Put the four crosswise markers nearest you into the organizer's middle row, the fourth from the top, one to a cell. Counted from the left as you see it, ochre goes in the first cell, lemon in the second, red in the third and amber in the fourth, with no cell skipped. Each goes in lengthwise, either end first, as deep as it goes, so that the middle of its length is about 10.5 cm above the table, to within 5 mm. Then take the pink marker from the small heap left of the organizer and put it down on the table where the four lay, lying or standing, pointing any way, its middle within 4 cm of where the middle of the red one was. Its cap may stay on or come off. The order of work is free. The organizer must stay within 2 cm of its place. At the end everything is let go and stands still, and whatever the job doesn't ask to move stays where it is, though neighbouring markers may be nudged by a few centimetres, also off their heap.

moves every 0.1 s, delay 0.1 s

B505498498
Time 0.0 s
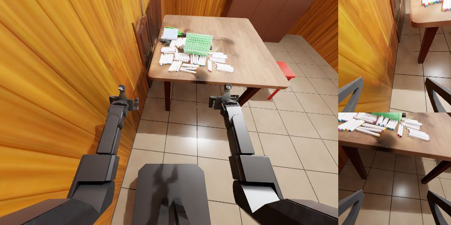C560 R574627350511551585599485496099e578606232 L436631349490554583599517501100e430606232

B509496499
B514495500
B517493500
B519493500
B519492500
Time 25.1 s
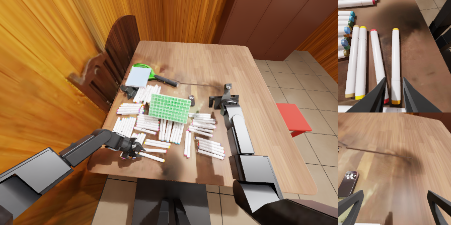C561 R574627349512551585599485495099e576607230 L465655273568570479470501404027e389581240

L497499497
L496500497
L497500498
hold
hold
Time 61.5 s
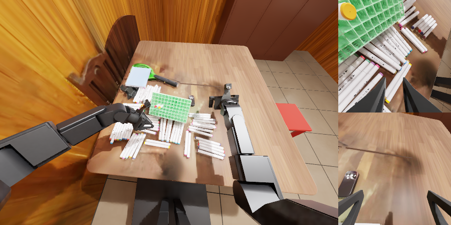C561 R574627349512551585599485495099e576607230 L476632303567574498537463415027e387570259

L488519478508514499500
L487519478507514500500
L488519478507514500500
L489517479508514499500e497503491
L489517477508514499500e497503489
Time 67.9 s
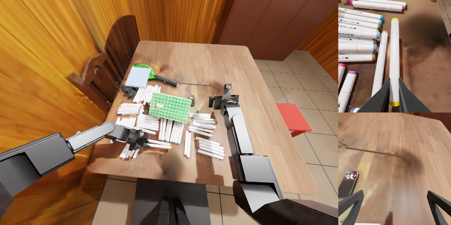C561 R574627349512551585599485495099e576607230 L471651285569572489493491401013e388574254

L494473506492487502490
L495474509492486503490
L494473508491486503490
L494473508492487502490
L494472507492487502490
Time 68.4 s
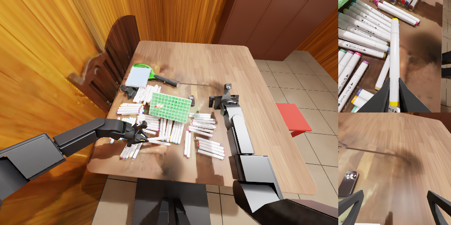C561 R574627349512551585599485495099e576607230 L471640289567573492521471407013e384571251

L494473507492487503490
L496472507492487502490
L497471507492486502490
L496471507492486502490
L497470506492487501490
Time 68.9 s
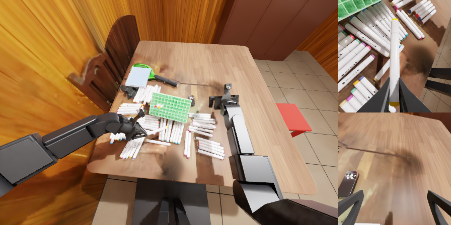C561 R574627349512551585599485495099e576607230 L469631293564577496548456424013e382569250

L497471506492487502490
L497471506492487502490e496496493
L498469507493487502490e496497495
L500469508493487501490
L503468506493488500490
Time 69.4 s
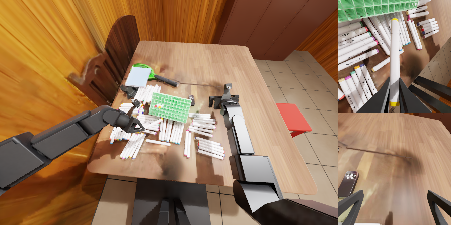C561 R574627349512551585599485495099e576607230 L467622296559580496569447451013e381568248

L501468509493487501490
L501466512494487501490
L504465514495488501490
L507465511494488500490
L507466511494488500490
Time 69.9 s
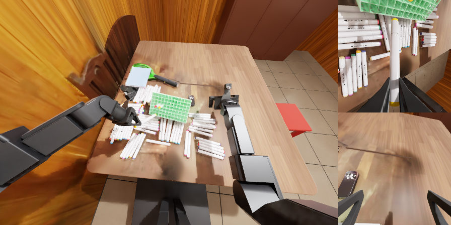C561 R574627349512551585599485495099e576607230 L465613299554584495583446486013e382567251

L505466512495488501490
L504466512495487501490
L505466511494488500490
L505469511494489500490
L505471512495489501490
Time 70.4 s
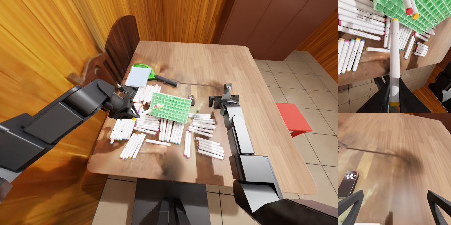C561 R574627349512551585599485495099e576607230 L465603304550586494585451519013e385567260

L505476512497491501490e504486523
L506482512498493500490e503486520
L503493512499496501490
L507500512499498500490
L507506513
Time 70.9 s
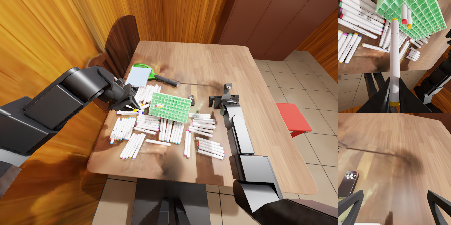C561 R574627349512551585599485495099e576607230 L468598308550586493583454533013e389565268

L506507514
L505507514
L505507512
L506507511
L505506510
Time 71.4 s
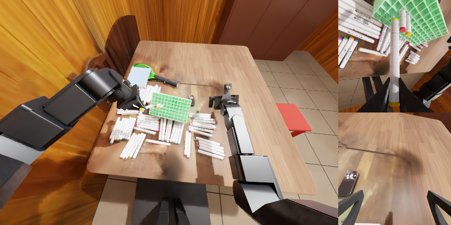C561 R574627349512551585599485495099e576607230 L471604313550586493582454534013e393567271

L502503507
L501502507
L501503508
L502503507
L501500505
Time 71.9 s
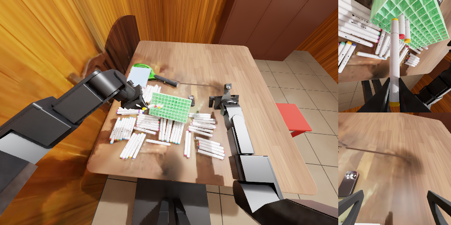C561 R574627349512551585599485495099e576607230 L473607315550586493582455534013e395569272

L500500505
L500502506
L501503507
L501502507e500496504
L500499505e498495503
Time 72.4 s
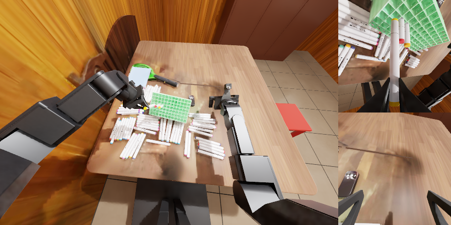C561 R574627349512551585599485495099e576607230 L473609317550586494582455534013e396569273

L498496503
L497493505
L497493505
L497493505
L497493505
L497495504
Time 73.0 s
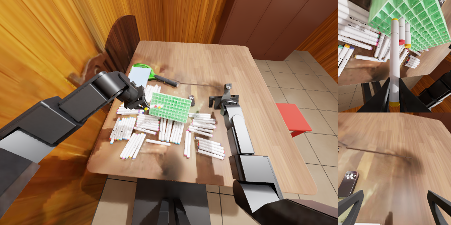C561 R574627349512551585599485495099e576607230 L474609317550586493582455534013e396569273

L499497502
L500498501
L500498500
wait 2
L499501502
L499503503
L499502502
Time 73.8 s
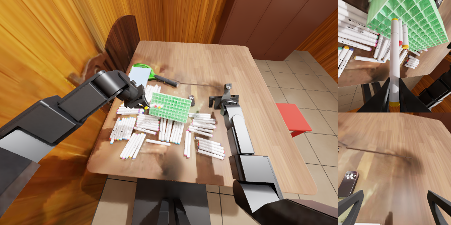C561 R574627349512551585599485495099e576607230 L474609318551586494582453532013e396569273

L498502501
L498501501
hold
hold
hold
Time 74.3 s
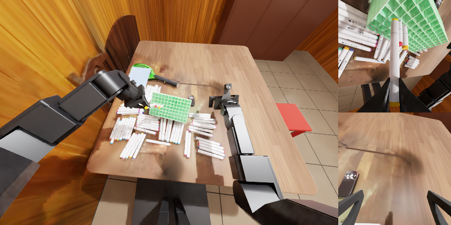C561 R574627349512551585599485495099e576607230 L474609318551586494582454533013e396569273

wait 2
L500502500
L499503499
L499502499
L499502498
L499502498
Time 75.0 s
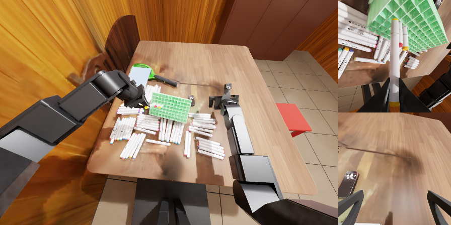C561 R574627349512551585599485495099e576607230 L474609319551586494582453532013e396569273

L499502498
L499502498
L499502498
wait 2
L499501499
L499502499
L498503499
L498503498
L498504498
L498503499
L498502499
L498501499
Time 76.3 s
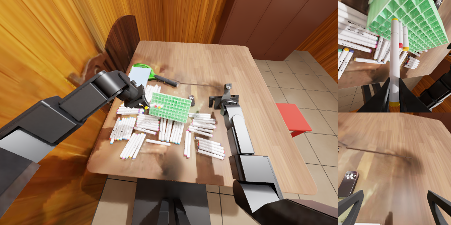C561 R574627349512551585599485495099e576607230 L474610318551586494582453532013e396569273

L498501499
L498501499
L499501499
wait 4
L500501500
hold
L500501501
L500501502
L501502502
L501502502
L502501502
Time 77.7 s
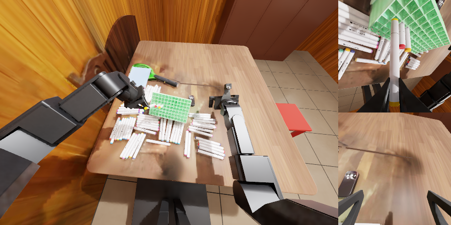C561 R574627349512551585599485495099e576607230 L473611319551586494582454533013e396569273

L502501501
L502500501
L503500501
L503500501
L503500501
L502500501
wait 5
L500497499
L500495497
L500494498499501500490
L502493499497503499490
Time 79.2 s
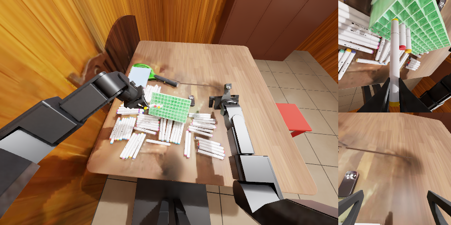C561 R574627349512551585599485495099e576607230 L473611319550586494582454534013e396569273

L502495499498502499490
L502496501
L502497499
L502497499
L502497499
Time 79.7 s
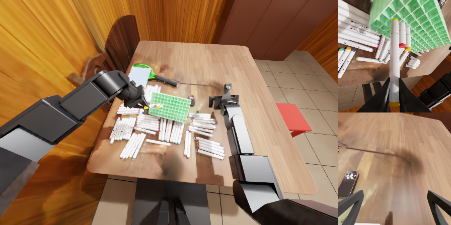C561 R574627349512551585599485495099e576607230 L473610319550586492583455533013e396568274

L503497499
L503497499
L501497500
L501498500
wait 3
L500499500
L500499501
L499498501
L499498501
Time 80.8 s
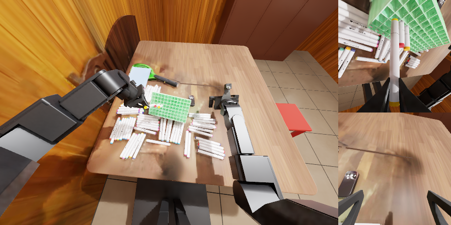C561 R574627349512551585599485495099e576607230 L473610319551586491583454533013e396568274

hold
hold
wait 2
L499501501
hold
L499502501
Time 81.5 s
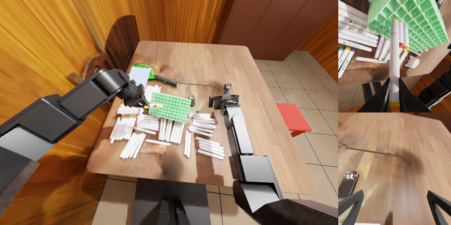C561 R574627349512551585599485495099e576607230 L473609319551586492583454533013e396568274

L499502502
L499503502
L500503502
L500503502
L500503503
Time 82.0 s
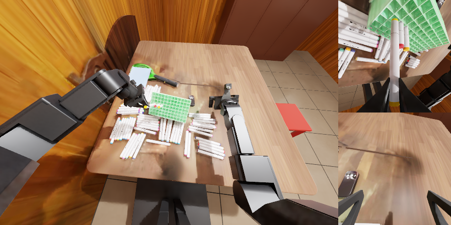C561 R574627349512551585599485495099e576607230 L473610320551586491583454533013e396568274

L499502502
L499502502
hold
hold
hold
hold
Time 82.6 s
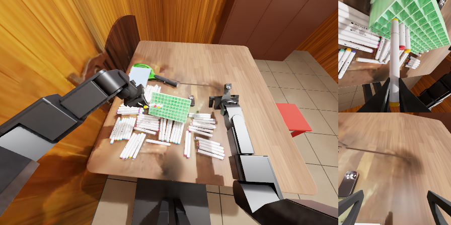C561 R574627349512551585599485495099e576607230 L472611320551586491583455533013e396568274

hold
L501503503
L502507506
L502510509
L503512511
L504514512500500500490
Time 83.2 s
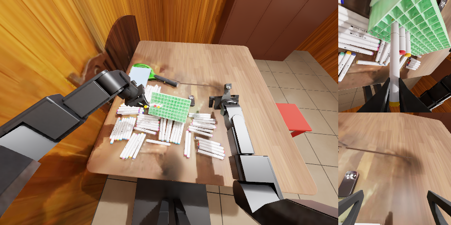C561 R574627349512551585599485495099e576607230 L473614323551586491583454533013e398569275

L504515512
L505516512
L505516513
L505515512
L505513510
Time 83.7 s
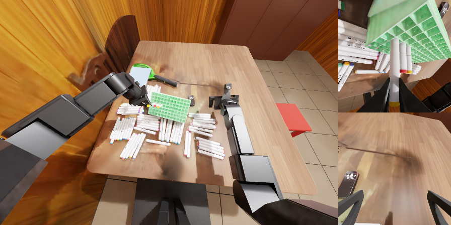C561 R574627349512551585599485495099e576607230 L474621329551586491583454532013e401570277

L504510507
L503508506
L503507505
L503507505
L503506504
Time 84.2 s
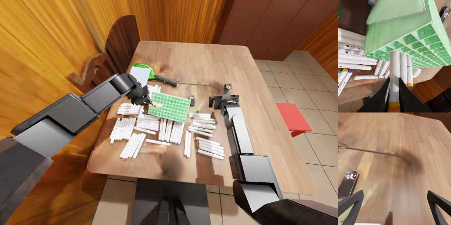C561 R574627349512551585599485495099e576607230 L475625332551586491583454533013e404571279

L503506504
L504506505
L504505504
L503503502500500500516
L502501500500500500516
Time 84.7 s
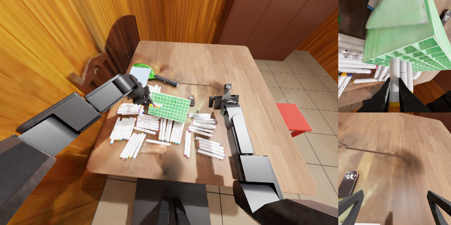C561 R574627349512551585599485495099e576607230 L475627333551586491583454533014e406572280

L502501500500500500513
L503501500
L503501500
L503500499
L503500499
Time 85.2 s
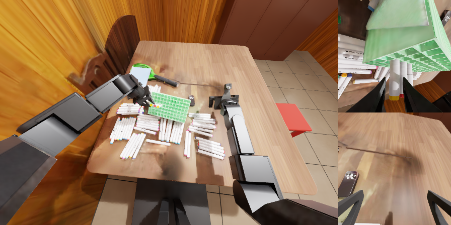C561 R574627349512551585599485495099e576607230 L476627334551586491583454533027e406572280

hold
hold
hold
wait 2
L495486494
L490474489
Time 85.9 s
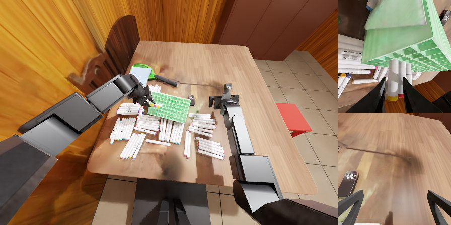C561 R574627349512551585599485495099e576607230 L476627333550586491583455535027e405571280

L491473486504505499500
L486479488507507499500
L488489487509510498500
L492496485510512497500
L492507481509513498500
